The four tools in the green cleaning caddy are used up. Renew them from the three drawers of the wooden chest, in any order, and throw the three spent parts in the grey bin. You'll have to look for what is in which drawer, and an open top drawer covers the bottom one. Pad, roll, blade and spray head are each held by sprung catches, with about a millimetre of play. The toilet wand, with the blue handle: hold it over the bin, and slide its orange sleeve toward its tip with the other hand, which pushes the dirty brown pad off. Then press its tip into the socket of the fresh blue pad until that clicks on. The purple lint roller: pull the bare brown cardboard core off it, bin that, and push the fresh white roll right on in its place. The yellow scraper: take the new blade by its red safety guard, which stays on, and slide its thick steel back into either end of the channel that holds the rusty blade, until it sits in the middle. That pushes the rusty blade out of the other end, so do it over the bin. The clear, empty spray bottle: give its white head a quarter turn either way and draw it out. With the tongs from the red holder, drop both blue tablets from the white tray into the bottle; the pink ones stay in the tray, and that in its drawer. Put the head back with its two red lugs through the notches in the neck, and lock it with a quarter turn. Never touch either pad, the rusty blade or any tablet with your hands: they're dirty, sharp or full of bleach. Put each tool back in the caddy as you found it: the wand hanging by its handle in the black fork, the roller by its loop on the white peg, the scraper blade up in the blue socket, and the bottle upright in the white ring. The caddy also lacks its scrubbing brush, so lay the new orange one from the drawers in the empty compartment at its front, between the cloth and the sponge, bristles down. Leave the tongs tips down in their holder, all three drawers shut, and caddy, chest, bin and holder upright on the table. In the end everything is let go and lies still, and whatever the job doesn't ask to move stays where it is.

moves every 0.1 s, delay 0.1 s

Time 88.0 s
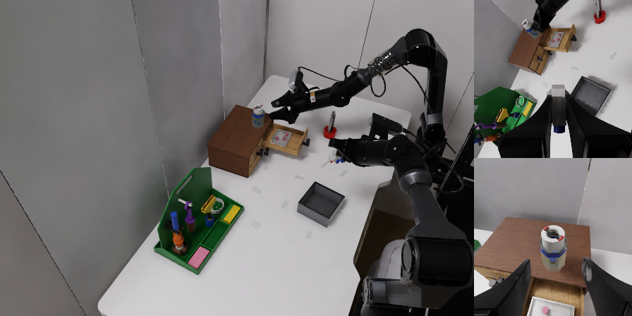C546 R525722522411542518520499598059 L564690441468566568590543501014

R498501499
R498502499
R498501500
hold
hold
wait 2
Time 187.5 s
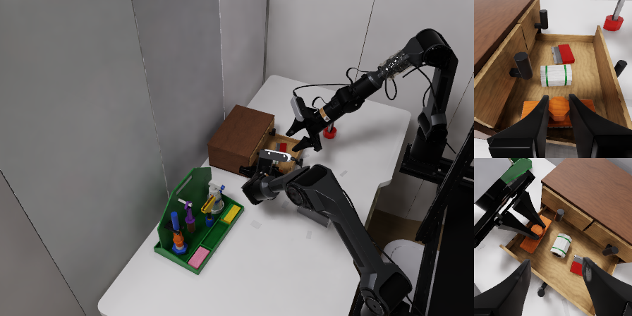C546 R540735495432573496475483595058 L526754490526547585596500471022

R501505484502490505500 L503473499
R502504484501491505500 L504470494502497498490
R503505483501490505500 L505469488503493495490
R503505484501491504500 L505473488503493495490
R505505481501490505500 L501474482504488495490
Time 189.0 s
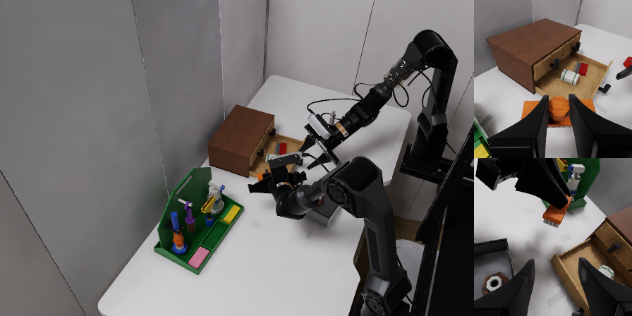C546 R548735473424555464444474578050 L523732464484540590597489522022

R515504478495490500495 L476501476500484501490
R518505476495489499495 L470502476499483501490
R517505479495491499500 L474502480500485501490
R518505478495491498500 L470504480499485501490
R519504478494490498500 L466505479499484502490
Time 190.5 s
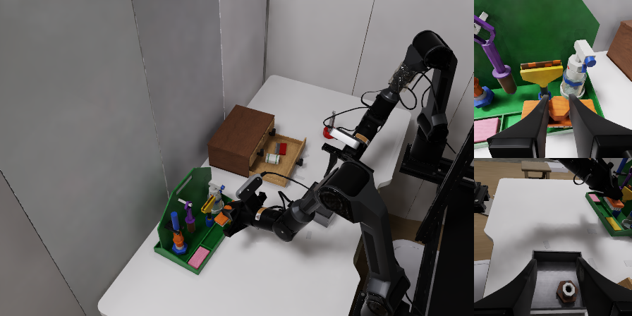C546 R567733452443544431419487558045 L489740434431545556562497578022

R504505497499499497500 L481509481498490500490
R504505498499499497500 L486506488499493501490
R504505498 L489507494499496501490
R503504498 L490508498
R502503499 L490508500
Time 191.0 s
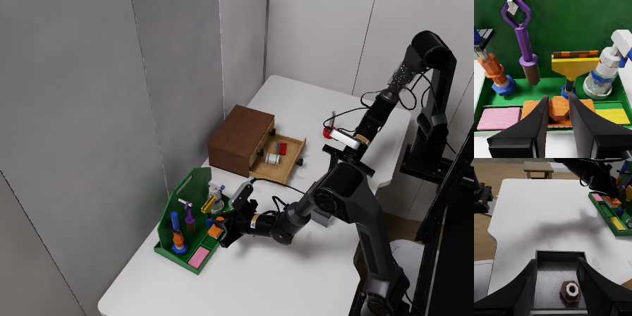C546 R568734451445544429419489557045 L484744428426548546553499585022

L491507501
L491505502501499503490
L491504502501499503490
L490504502501499503490
L491502502502499503490
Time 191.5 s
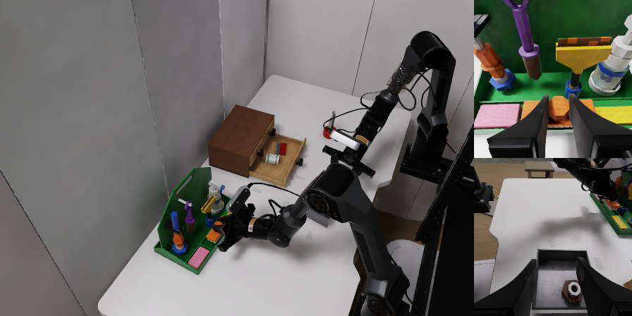C546 R569734451445545429418490557045 L482749428426550545552500586022

L492499502502500503490
L493497501502500503490
L494496502501500503490
L494496502501500503490
L494496502501500503490
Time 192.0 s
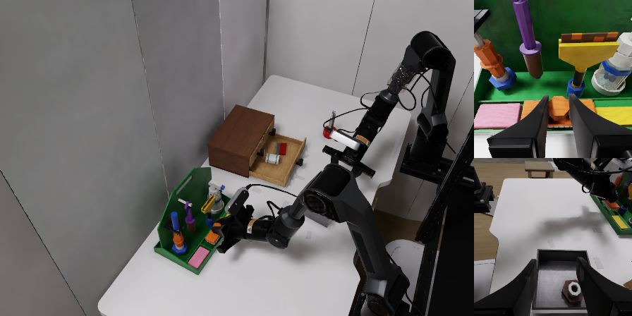C546 R569734451445545429418490557045 L482750427425550544551500586022

L496497502501500503490
L498498501
hold
hold
hold
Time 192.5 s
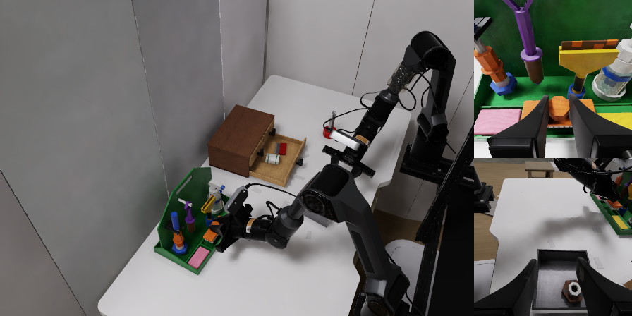C546 R569734451445545429418490557045 L480749428424547545551500586022

hold
L499505501
L499509501
L499511500
L500510500
L500508500
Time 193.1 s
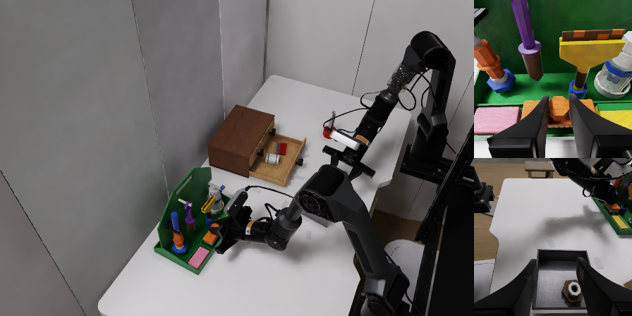C546 R569734451445545429418490557045 L480752428424547545551501586022

L500508501
L500508501
L500506501
L500503500
hold
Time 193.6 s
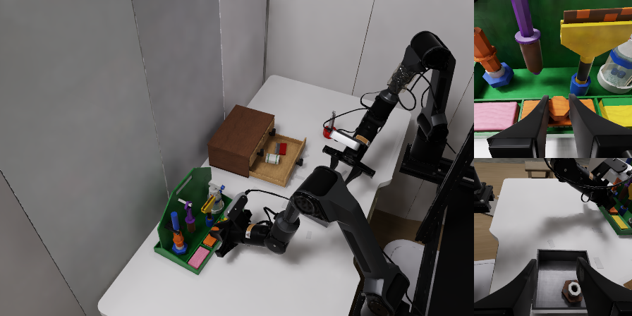C546 R569734451445545429418490557045 L480755428424547544551502586022

hold
hold
L501501501501500499514
L500501501501500499509
hold
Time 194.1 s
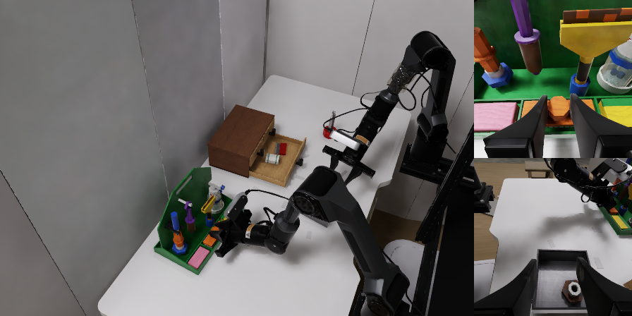C546 R569734451445545429418490557045 L480755428424547545551501586028

hold
hold
hold
L501501499500500500510
L501501499500500500510
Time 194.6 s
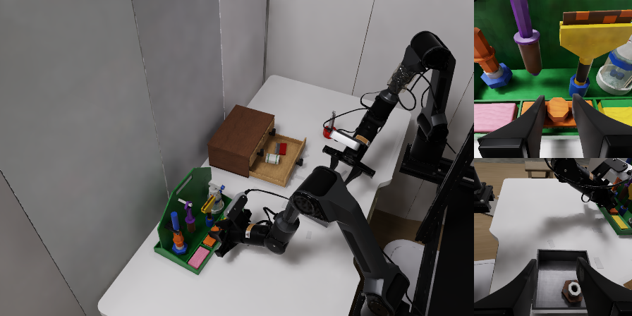C546 R569734451445545429418490557045 L480755428424547545551500586033

L501501499500500500505
L501500500
L501500500
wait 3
L505498497
L509496494
L514492491
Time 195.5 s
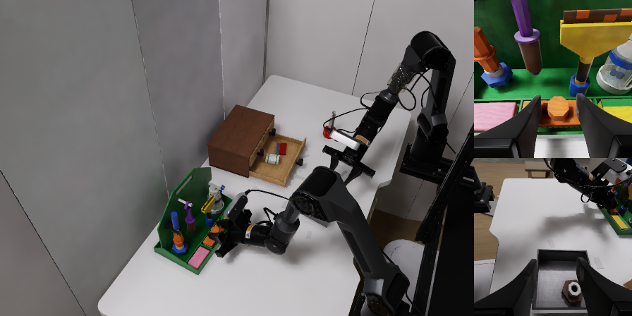C546 R569734451445545429418490557045 L480755428424547545551500586040

L514488491
L514487493
L512489495
L511490496
L509491497
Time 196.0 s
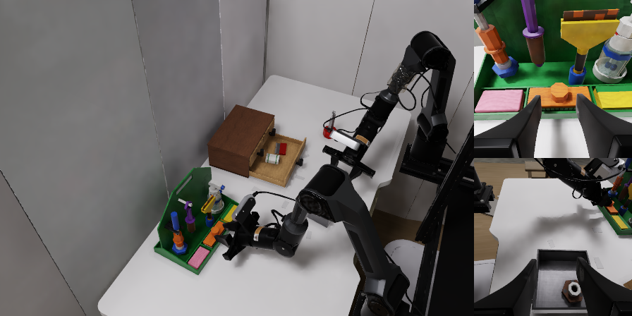C546 R569734451445545429418490557045 L486753424424547545551501586040

L508492497
L508492497
L508492497
L506493498
L504495499
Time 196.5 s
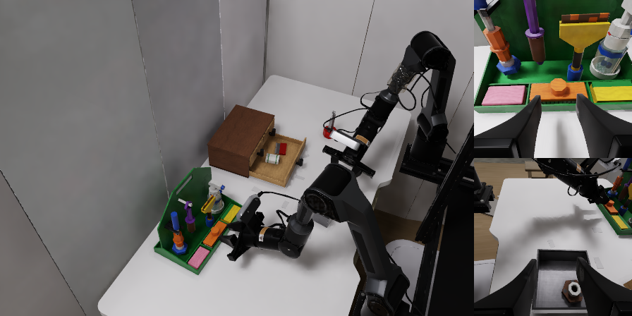C546 R569734451445545429418490557045 L489751422424547545551501586040

L502496500
L502496500
L502496500
L502496500
L501497500
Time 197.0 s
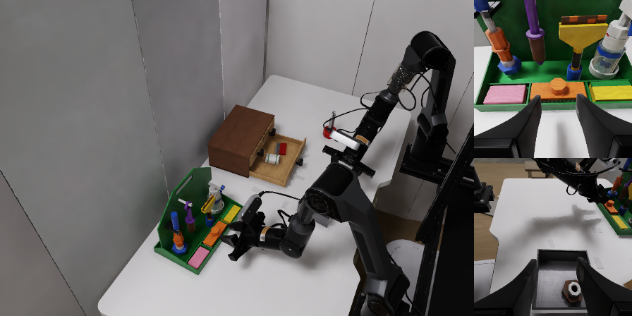C546 R569734451445545429418490557045 L489750422424547545551501586040

hold
hold
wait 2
L488488504500501499495
L476476508502502498495
L467466507501502498492
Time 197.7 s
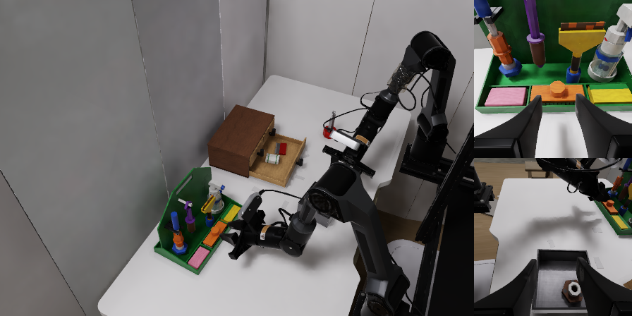C546 R569734451445545429418490557045 L488747423424546545551500586037

L465463504500503498494
L467462498497502499493
L468462493496501499495
L479475493496501499500
L489489496497501499500
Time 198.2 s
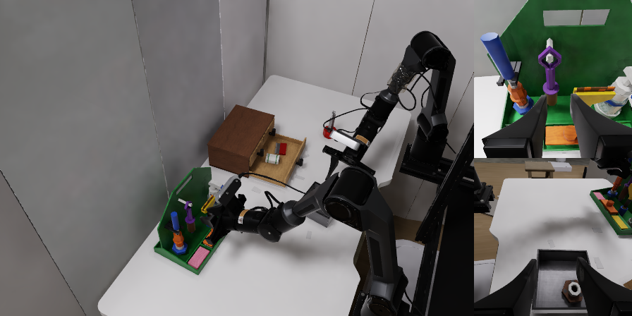C546 R569734451445545429418490557045 L475731424425546547552499585026

L496499498
L497500499
L497499499
L497499499
L497499500
